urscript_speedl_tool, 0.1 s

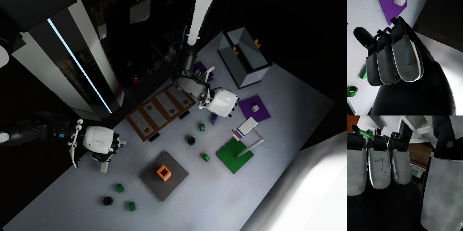R -246 809 173, 7 96 27, -99 5 11, 34, tips 39 97 68, 40 39 73, 23 74 8, 39 72 -5, 53 72 -17. L 168 802 351, -3 100 -8, 93 0 -36, 39, tips 30 -104 72, 31 -40 76, 19 -74 9, 32 -73 -5, 47 -73 -20. Camera 857, 0 93 36, 100 0 0

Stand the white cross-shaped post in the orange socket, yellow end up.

speedl(in_tool([-0.021, -0.116, -0.066, 0.37, -0.56, 0.22]), a=5) # right
rq_move(255) # right
set_thumb([0.000, 0.000, 0.000]) # right
set_index([0.000, 0.000, 0.000]) # right
set_middle([0.000, 0.000, 0.000]) # right
set_ring([0.000, 0.000, 0.000]) # right
set_little([0.000, 0.000, 0.000]) # right
speedl(in_tool([0.000, 0.000, 0.000, 0.00, 0.00, 0.00]), a=5) # left
rq_move(161) # left
set_thumb([0.000, 0.000, 0.000]) # left
set_index([0.000, 0.000, 0.000]) # left
set_middle([0.000, 0.000, 0.000]) # left
set_ring([0.000, 0.000, 0.000]) # left
set_little([0.000, 0.000, 0.000]) # left
